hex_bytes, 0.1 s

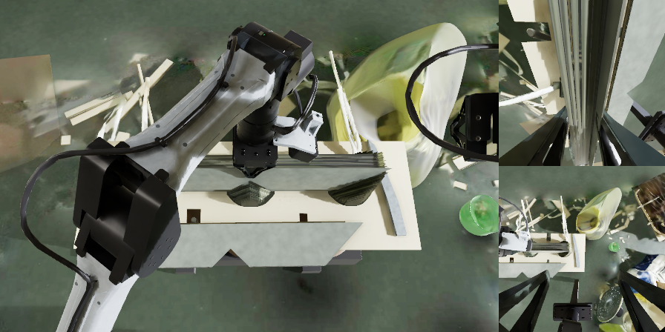R 292 401 232, 0 88 48, 100 -2 3, 98. L 8 626 291, -5 99 -12, 1 -12 -99, 40. Camera 712, 1 91 41, 100 -1 0

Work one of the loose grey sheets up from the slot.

80080080080080080000080080080080A7FD7FDFFF
